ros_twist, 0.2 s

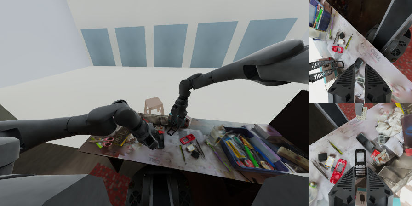R 365 -127 72, -14 14 -98, 70 72 0, 45. L 208 24 106, 24 -36 -90, -52 74 -43, 38. Base. Camera -119 24 608, 84 1 -54, 0 -100 -2

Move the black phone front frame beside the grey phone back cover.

right_twist: {linear: {x: 0.001, y: 0.001, z: -0.083}, angular: {x: -0.01, y: 0.01, z: 0.01}}
right_gripper: {position: 0.041}
left_twist: {linear: {x: 0.029, y: 0.000, z: -0.038}, angular: {x: 0.01, y: -0.04, z: 0.07}}
left_gripper: {position: 0.041}
cmd_vel: {linear: {x: 0.000, y: 0.000}, angular: {z: 0.00}}
